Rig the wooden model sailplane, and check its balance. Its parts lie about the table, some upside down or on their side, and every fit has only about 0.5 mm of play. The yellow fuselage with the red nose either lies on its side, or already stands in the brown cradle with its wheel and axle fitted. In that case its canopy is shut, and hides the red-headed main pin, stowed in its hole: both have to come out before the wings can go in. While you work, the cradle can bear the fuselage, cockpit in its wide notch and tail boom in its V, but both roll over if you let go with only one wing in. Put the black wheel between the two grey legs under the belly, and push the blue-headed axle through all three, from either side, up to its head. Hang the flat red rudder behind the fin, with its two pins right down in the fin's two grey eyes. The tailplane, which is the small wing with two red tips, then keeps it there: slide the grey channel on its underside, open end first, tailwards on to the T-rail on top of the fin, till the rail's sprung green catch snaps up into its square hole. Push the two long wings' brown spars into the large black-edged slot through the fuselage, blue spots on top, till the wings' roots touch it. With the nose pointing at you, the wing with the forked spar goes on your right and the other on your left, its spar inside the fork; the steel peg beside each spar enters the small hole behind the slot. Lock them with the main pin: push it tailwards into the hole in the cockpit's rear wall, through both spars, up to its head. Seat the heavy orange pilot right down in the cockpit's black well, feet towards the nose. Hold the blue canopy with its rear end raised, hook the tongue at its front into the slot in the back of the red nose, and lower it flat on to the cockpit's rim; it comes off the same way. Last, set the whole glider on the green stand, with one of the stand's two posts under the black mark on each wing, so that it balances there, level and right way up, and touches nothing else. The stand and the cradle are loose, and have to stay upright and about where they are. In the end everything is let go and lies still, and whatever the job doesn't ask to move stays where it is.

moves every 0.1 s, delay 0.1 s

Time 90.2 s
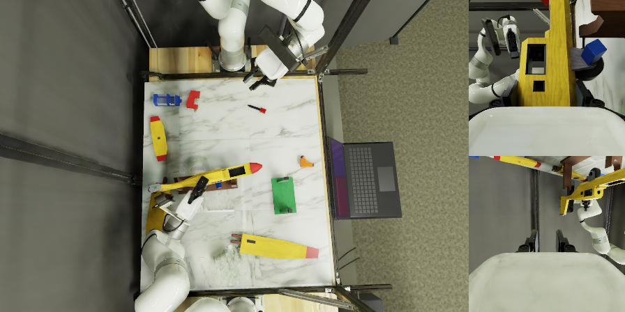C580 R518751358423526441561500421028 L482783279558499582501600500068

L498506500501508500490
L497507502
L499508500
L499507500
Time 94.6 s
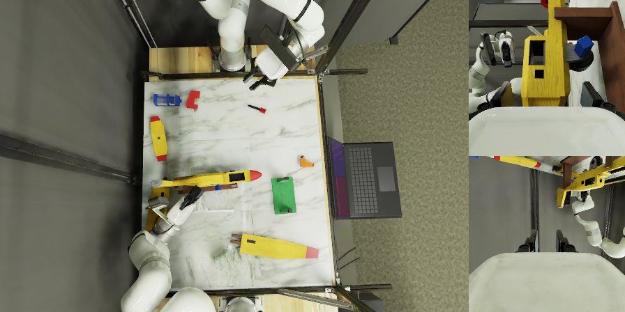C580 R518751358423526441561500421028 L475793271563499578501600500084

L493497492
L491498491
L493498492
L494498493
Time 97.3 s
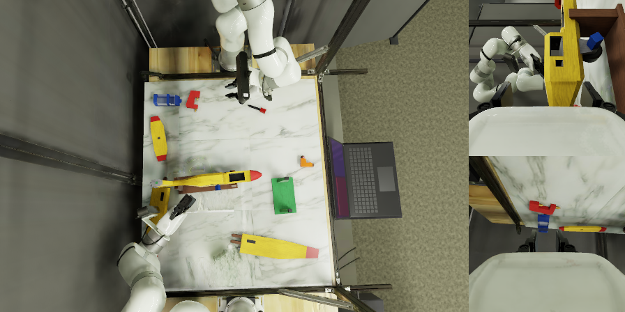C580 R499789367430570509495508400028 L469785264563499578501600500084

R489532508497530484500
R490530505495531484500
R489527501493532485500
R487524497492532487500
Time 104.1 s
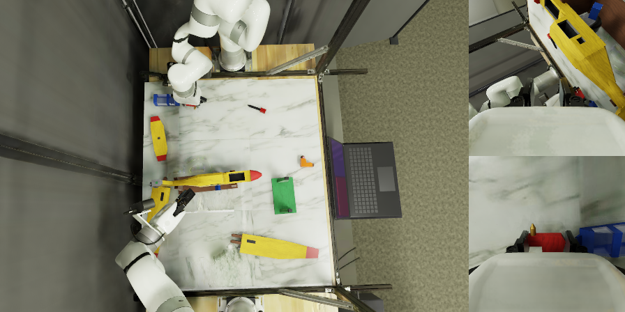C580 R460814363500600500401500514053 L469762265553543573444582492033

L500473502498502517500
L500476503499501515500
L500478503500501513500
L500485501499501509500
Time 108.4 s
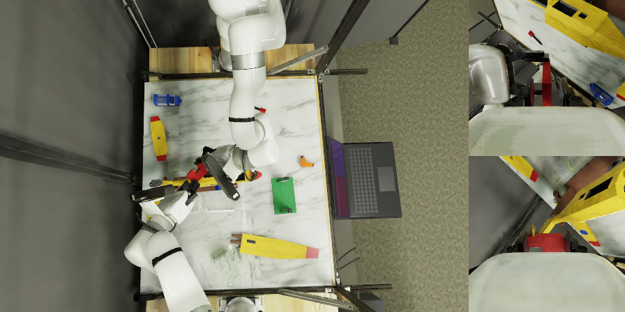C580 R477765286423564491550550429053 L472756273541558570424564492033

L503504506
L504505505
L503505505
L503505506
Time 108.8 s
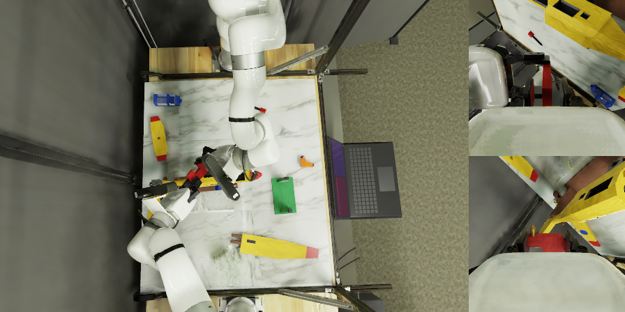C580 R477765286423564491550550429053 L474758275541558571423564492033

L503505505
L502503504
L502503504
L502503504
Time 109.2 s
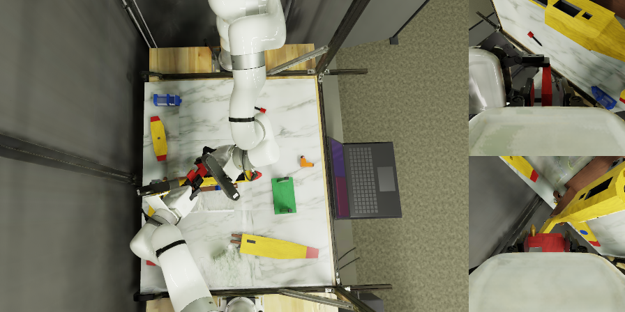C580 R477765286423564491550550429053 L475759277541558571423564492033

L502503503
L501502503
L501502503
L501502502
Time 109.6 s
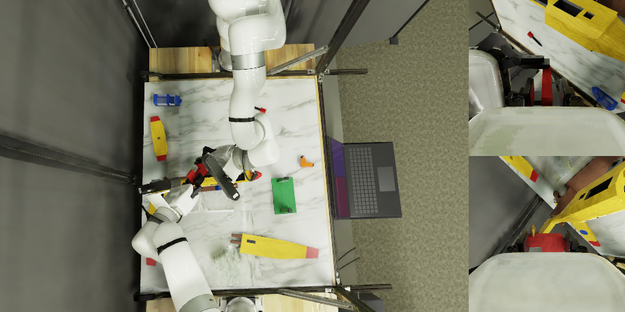C580 R477765286423564491550550429053 L476761278541558570424564492033

L501501501
L501501502
L501502502
L501502502
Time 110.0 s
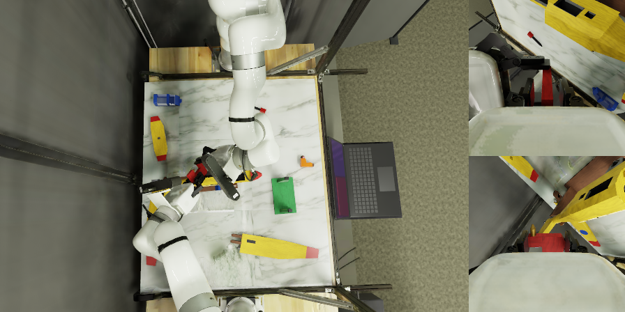C580 R477765286423564491550550429053 L476761279541558570423564492033

L501502502
L501501502
L500501502
L500501502
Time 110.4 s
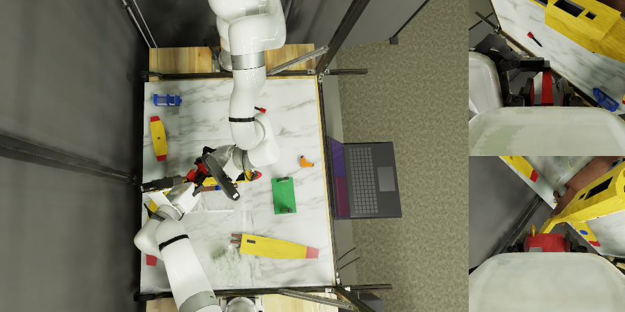C580 R477765286423564491550550429053 L476762280541558570423564492033

L501502502
L501502502
L501502502
hold
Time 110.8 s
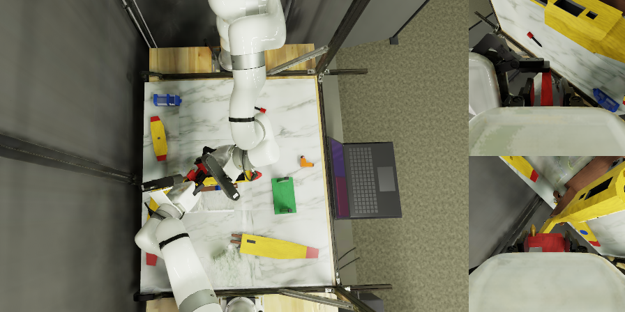C580 R477765286423564491550550429053 L477762280541558570424564492033

hold
hold
L500500500500500500468
L500500500500500500468
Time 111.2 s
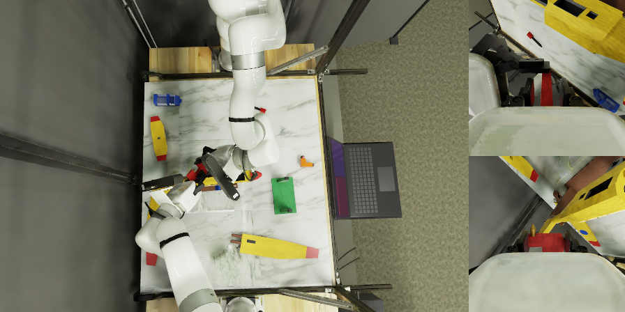C580 R477765286423564491550550429053 L477763281541558570424564492022

L500500500500500500479
L500500500500500500489
L500500500500500500489
L500500500500500500489
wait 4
R500500500500500500521
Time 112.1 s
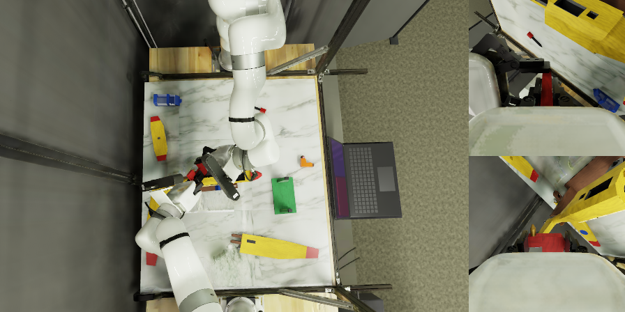C580 R477765286423564491550550429053 L477763281541558570424564492012

R500500500500500500521
R500500500500500500518
R500500500500500500506
hold
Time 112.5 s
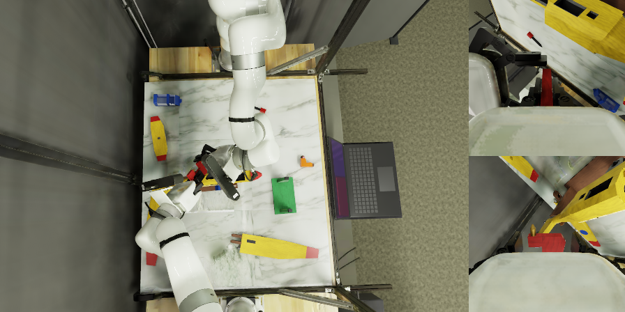C580 R477765286423564491550550429072 L477763281541558570424564492012

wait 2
R505496500
R509493501
R515486500498501498500
R518482501498503497500
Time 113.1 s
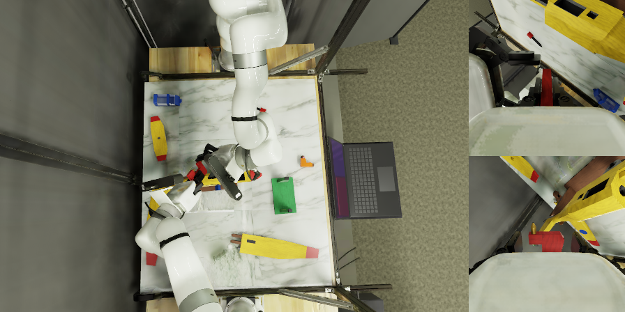C580 R480763287424564492550550429072 L477763281541558570424564492012

R518478499496504494491
R517478498495506491491
R509484498496504494493
R502493497
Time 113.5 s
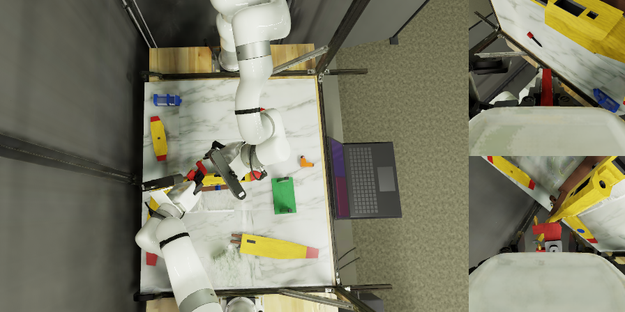C580 R486755287430571493549541423064 L477763281541558570424564492012

hold
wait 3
R506510499499502496500
R524533497494509487500
R542557494489518477500
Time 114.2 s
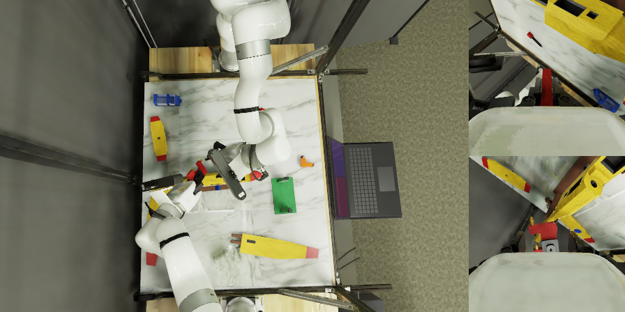C580 R491761286437577493548532418064 L477763281541558570424564492012

R553567493488525472500
R552563493489529473500
R544549493491527478500
R526529495495518486500
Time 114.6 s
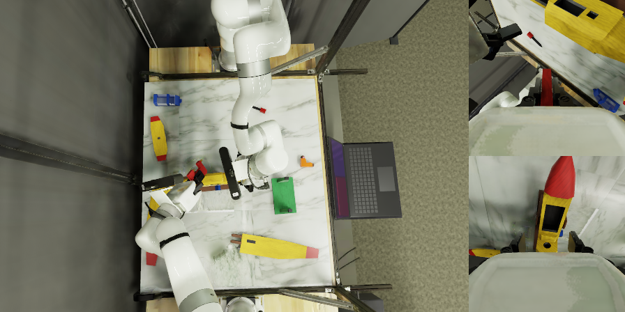C580 R514786283470595496516501401064 L477763281541558570424564492012

R509511498499507495500
R501502500
hold
hold
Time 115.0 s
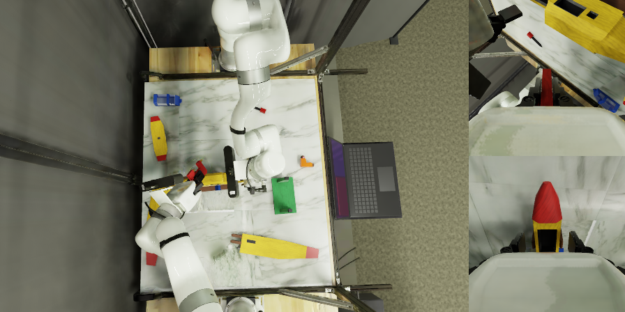C580 R516789282474597497510500400064 L477763281541558570424564492012

hold
L500497501501501502490
L500491504503507506490
L500481507505514510490
L497473510507519515490
L494467509508525520490
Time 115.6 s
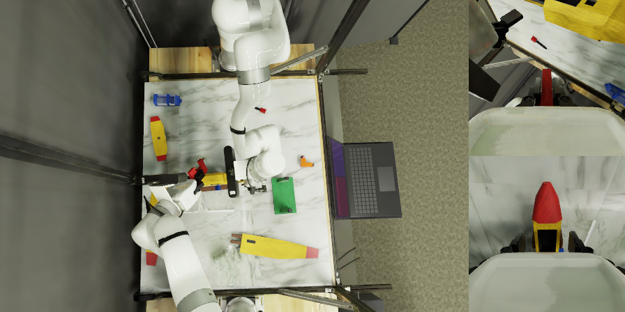C580 R516789282474597497510500400064 L478757282546560565415551512012

L491464505509529523490
L485463501508531526490
L479466494506532528490
L472466488505533529490
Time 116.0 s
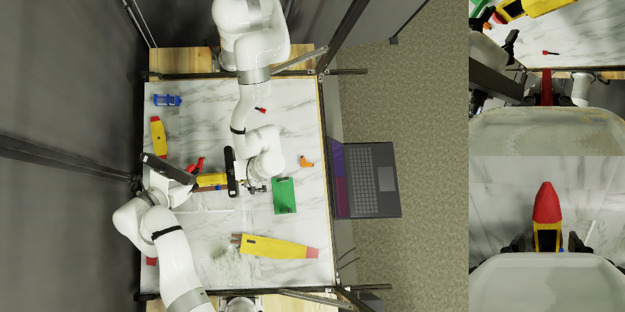C580 R516789282474597497510500400064 L473744281548573548420515558012

L464468480502532529490
L457468474499530529490
L452468469496528527490
L451467466493524525490
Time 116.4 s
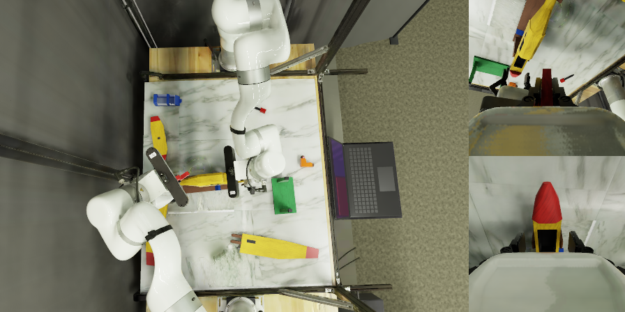C580 R516789282474597497510500400064 L456732268531592525456490589012

L451467464492520522490
L455467463491517519490
L460470465491512515490
L469474471493509511490
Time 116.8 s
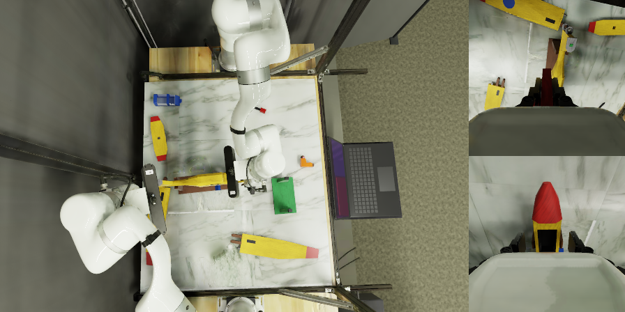C580 R516789282474597497510500400064 L438720251508600505484496599012

L478480478495506508490
L488487487497503505490
L495495496
hold
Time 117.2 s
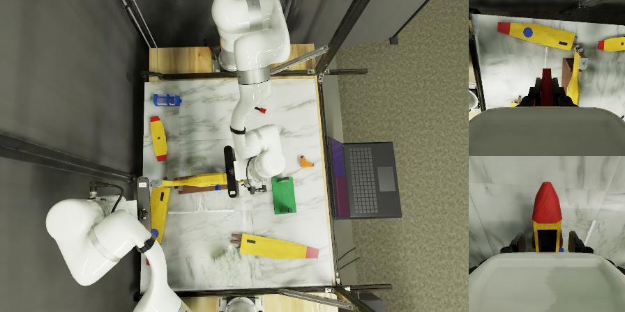C580 R516789282474597497510500400064 L431715245500600500490500600012

hold
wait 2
L496507504
L488527518
L480556532
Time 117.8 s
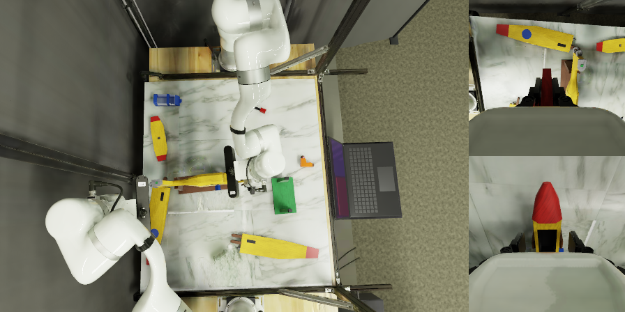C580 R516789282474597497510500400064 L429718249498600501490498599012

L477582541
L478596541
L483601537
L490596528
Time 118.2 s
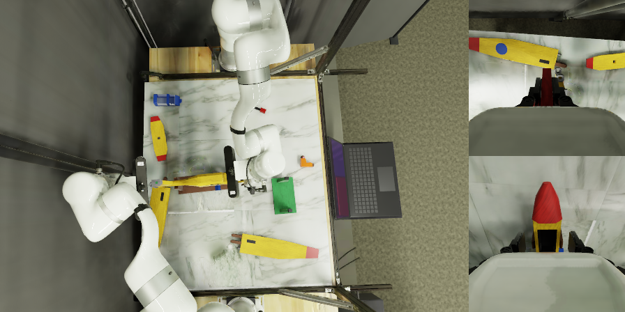C580 R516789282474597497510500400064 L418754267498600502490498599012

L496579518
L500550509
L502520503
L501503501
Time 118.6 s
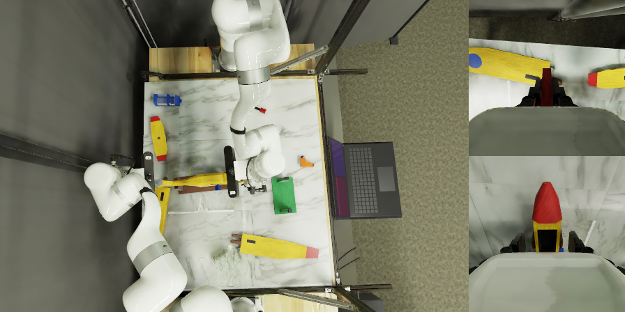C580 R516789282474597497510500400064 L417776272500600500490500600012

hold
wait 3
R499502500
R499503500
R498507500
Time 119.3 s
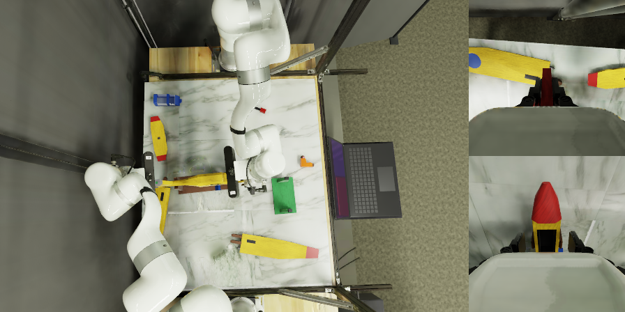C580 R516789282474597497510499401064 L417776272500600500490500600012

R497509500
R497508501
R498507501
R498507501
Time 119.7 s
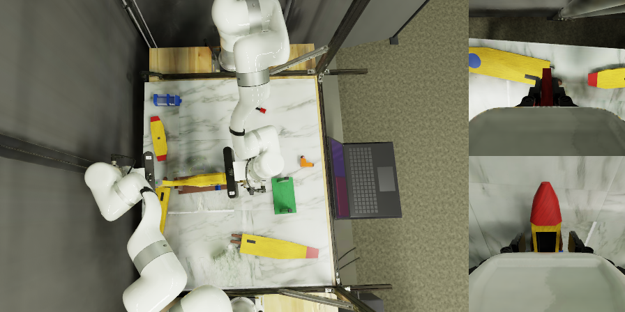C580 R515792282474597497510499401064 L417776272500600500490500600012

R498508501
R498507500
R498506501
R498505501
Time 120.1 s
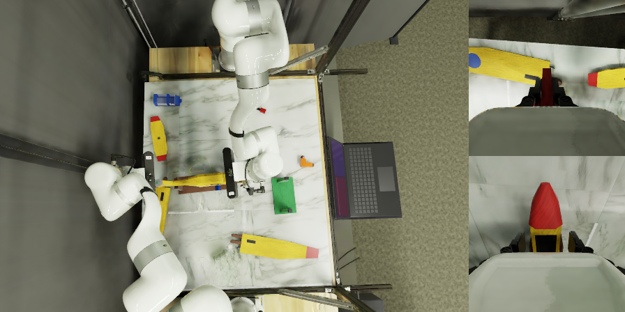C580 R515794282474597497510499401064 L417776272500600500490500600012

R498505501
R498506501
R498506501
R498506501
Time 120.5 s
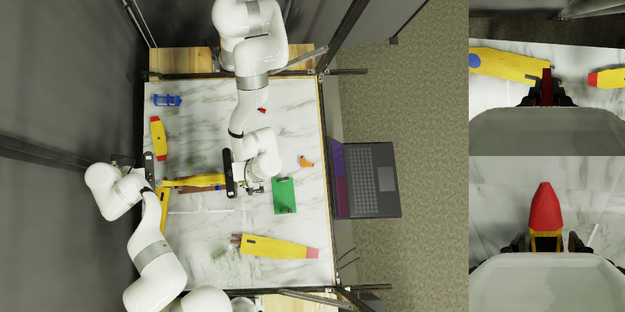C580 R514796282474597497510499401064 L417776272500600500490500600012

R498505500
R498505501
R498505501
R498506501
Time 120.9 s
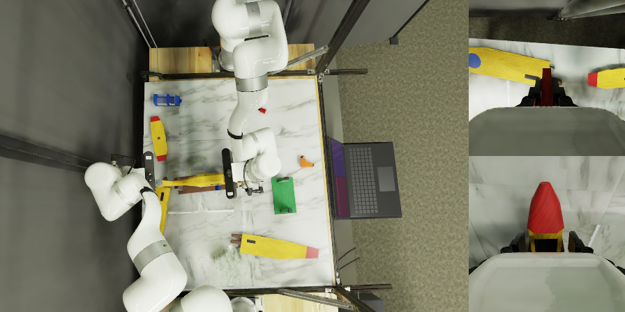C580 R514797282474597497510499401064 L417776272500600500490500600012

R498505501
R499504501
R499503500
R499502500
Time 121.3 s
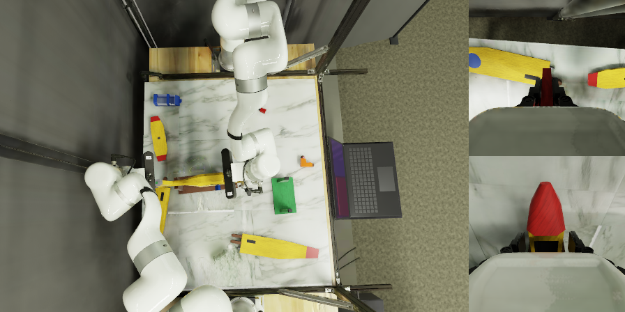C580 R514799282474597497510500401064 L417776272500600500490500600012

hold
R500501500500500500460
R500501500500500500460
R499501501500500500460
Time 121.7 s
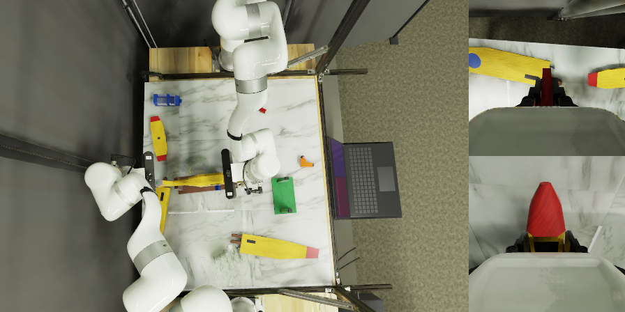C580 R514799282474597497510500401044 L417776272500600500490500600012

R499501501500500500460
R500500501500500500460
R500500500500500500460
hold
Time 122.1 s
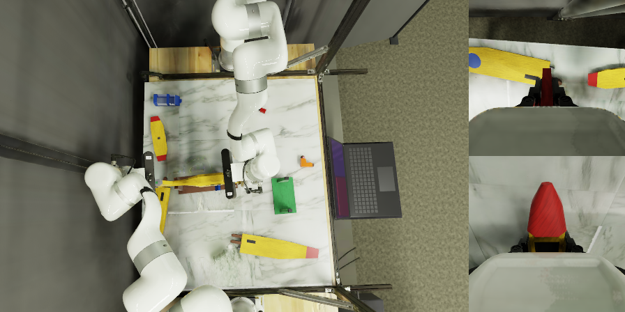C580 R514799282474597497510499401044 L417776272500600500490500600012

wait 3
L501504500
L502508500
L503509499
L506505499
L508501500
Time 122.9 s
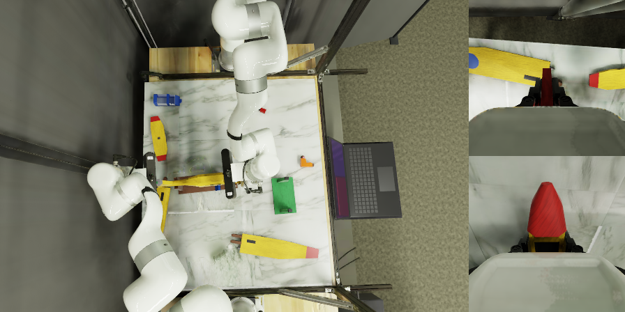C580 R514799282474597497510499401044 L418778272500600500490500600012

L509500501
L508500500
L505501500
L504500500
